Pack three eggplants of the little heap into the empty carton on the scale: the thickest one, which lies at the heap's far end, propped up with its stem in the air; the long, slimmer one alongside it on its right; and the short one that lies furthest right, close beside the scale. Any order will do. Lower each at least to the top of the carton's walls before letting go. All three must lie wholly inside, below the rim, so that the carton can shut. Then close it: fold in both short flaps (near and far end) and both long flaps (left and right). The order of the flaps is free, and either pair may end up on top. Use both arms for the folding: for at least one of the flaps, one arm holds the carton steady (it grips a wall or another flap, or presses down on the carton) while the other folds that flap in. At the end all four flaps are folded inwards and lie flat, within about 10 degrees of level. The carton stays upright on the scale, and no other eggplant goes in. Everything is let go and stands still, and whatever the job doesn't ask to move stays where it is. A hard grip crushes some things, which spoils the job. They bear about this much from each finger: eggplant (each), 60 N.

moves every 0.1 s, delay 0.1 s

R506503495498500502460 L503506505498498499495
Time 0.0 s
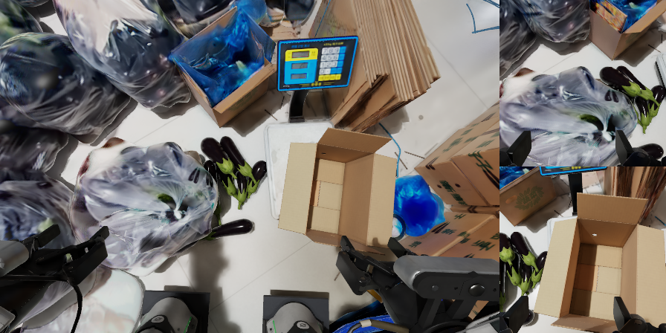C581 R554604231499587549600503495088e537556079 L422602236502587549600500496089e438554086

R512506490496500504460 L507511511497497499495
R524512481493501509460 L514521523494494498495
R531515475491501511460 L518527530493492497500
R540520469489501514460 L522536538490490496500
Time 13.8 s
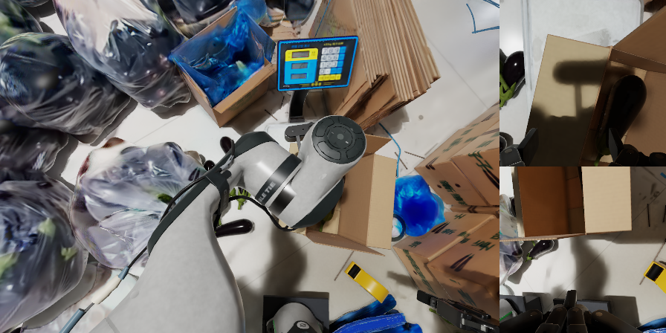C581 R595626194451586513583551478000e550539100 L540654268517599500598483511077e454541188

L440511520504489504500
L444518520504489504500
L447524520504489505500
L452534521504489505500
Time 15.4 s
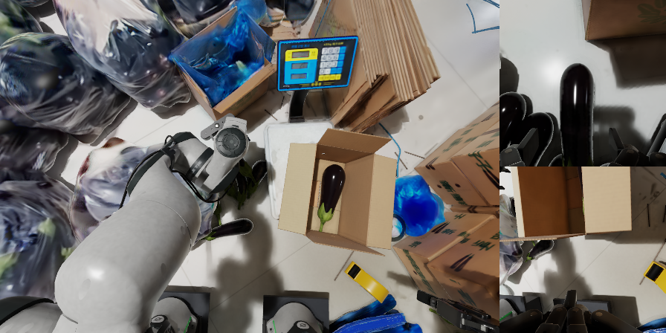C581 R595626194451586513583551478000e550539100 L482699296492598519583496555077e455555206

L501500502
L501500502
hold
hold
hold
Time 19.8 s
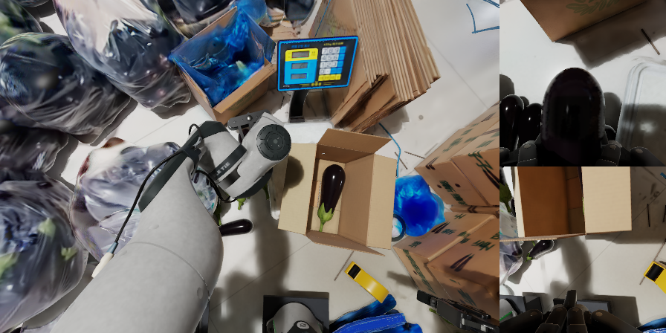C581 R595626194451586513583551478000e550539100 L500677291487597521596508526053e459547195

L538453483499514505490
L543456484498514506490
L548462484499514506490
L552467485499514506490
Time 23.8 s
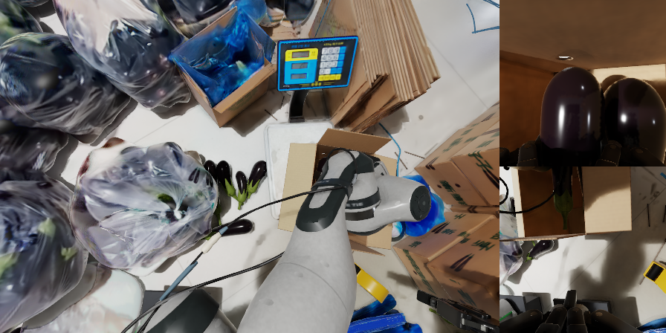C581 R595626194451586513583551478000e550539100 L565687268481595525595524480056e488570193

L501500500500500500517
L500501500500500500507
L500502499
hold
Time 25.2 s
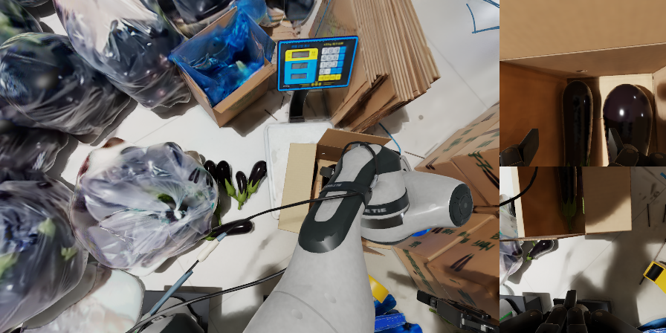C581 R595626194451586513583551478000e550539100 L566664269482595526595524480076e483560189

L466457499497504497488
L447484499496505494490
L440502498495506492500
L439516496495507491500
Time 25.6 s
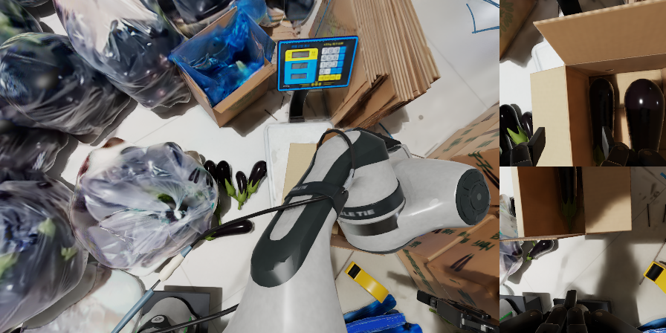C581 R595626194451586513583551478000e550539100 L550650270488597522595518474064e470546185

L442513497496507492500
L444516496496507492500
L447523495495508492500
L453536497495508491500
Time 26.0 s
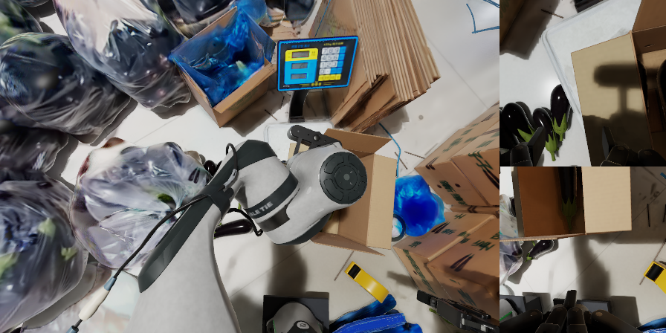C581 R595626194451586513583551478000e550539100 L525657270501599516593505464064e455537181

L459542497495507491500
L471550496495507491500
L477554498495507492500
L482555499496507492500
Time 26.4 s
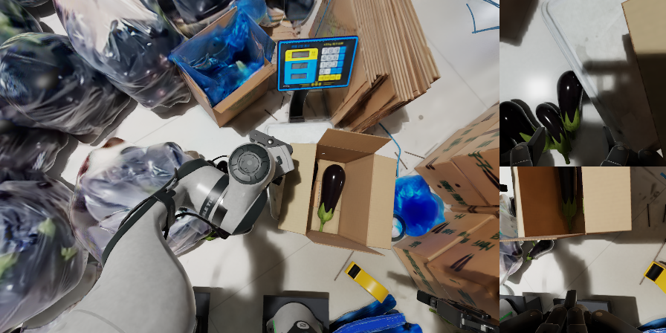C581 R595626194451586513583551478000e550539100 L508676270513599507589491455064e450539187

L484552499496506492500
L487540499497505494500
L491530500498504495500
L498516500499503497500
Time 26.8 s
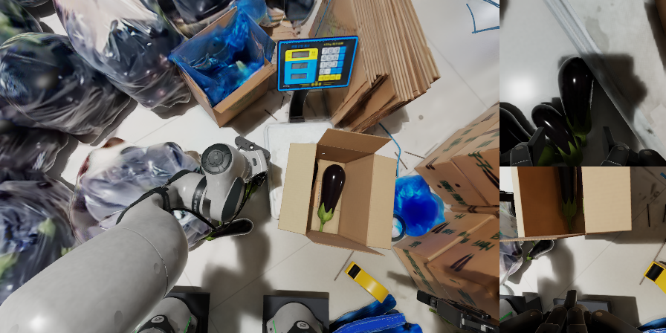C581 R595626194451586513583551478000e550539100 L500696270522598500584481449064e446547201

L499509500
L501502500
hold
hold
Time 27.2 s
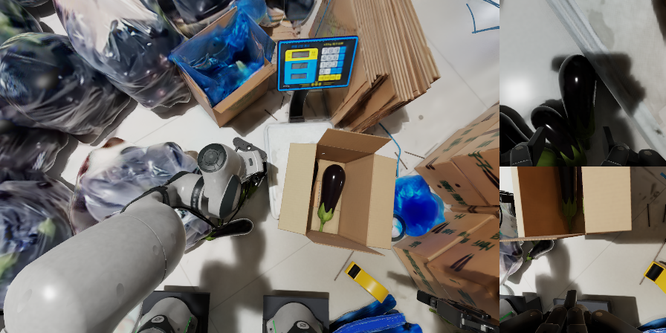C581 R595626194451586513583551478000e550539100 L499700270524597499583479448064e445550204

hold
hold
hold
hold
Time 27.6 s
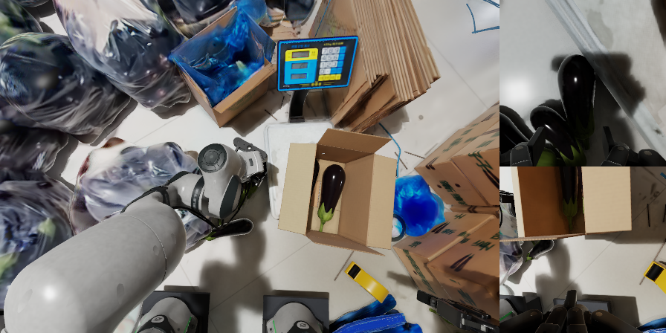C581 R595626194451586513583551478000e550539100 L500700270524597499582479447064e444551204

hold
L503511502498503497500
L507522504497505496500
L510536507496506494500
L513540507496507494500
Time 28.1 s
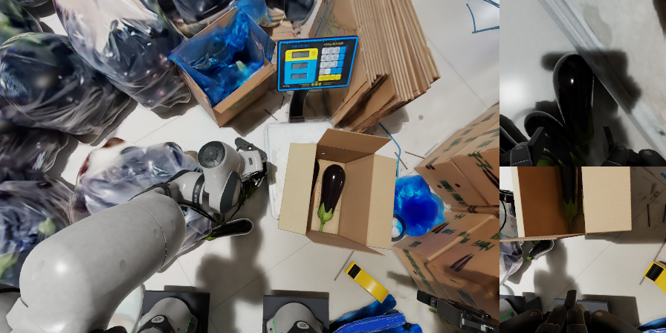C581 R595626194451586513583551478000e550539100 L501706270528596495579474444064e443556209

L514538503498504497500
L511535501
L510526498
L508521499501500502500
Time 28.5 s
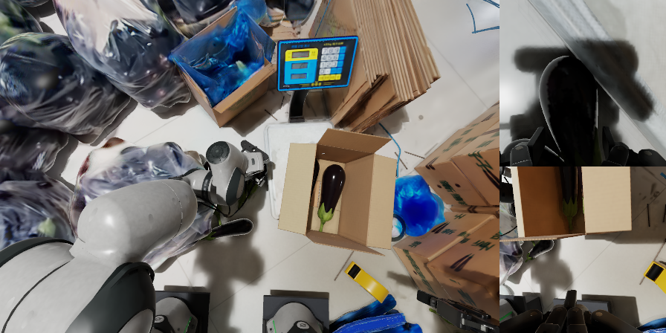C581 R595626194451586513583551478000e550539100 L506722270531595491575470441064e444569218

L503516502
L504515500
L503509500
L500503501
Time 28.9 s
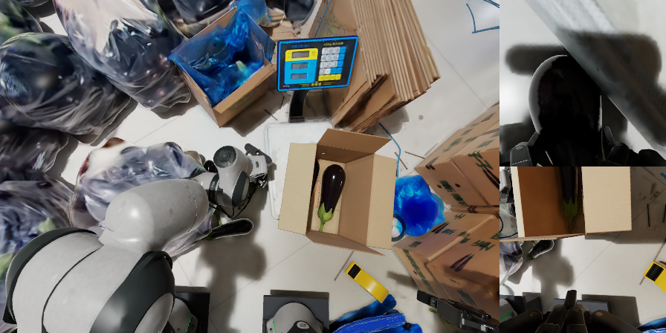C581 R595626194451586513583551478000e550539100 L508729270530595491575471441064e447574220

L499499502
hold
hold
hold
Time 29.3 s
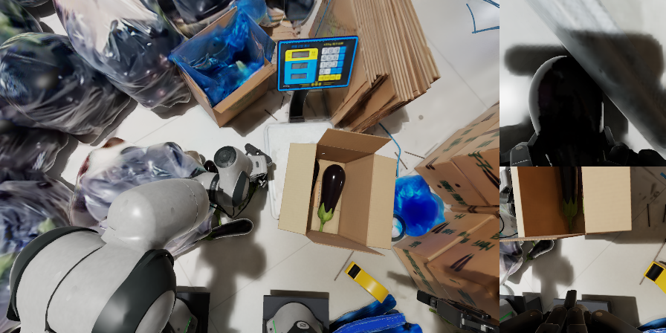C581 R595626194451586513583551478000e550539100 L508729270530595492575471441064e447575220

hold
L500499500500500501460
L500499500500500501460
L500499499500500500460
L500500500500500500460
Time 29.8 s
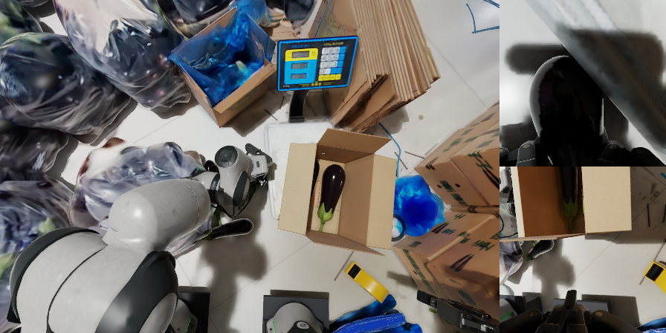C581 R595626194451586513583551478000e550539100 L508729270529595492576472441055e448575220

L500500500500500500460
L500501500500500500460
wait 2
L500499500499497500490
L500499500498494500490
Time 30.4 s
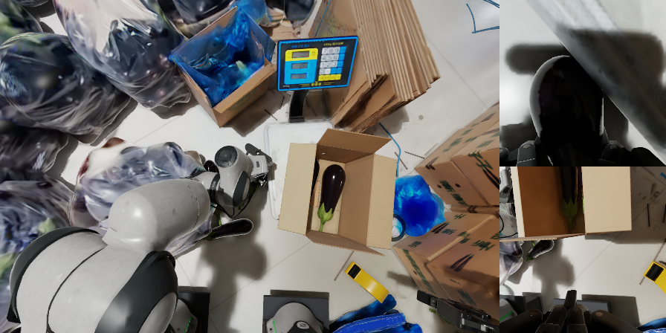C581 R595626194451586513583551478000e550539100 L508729270529595492576472442054e448575220

L500498500498493500490
L500497500498493501490
L499496500498493501490
L499496500498493501490
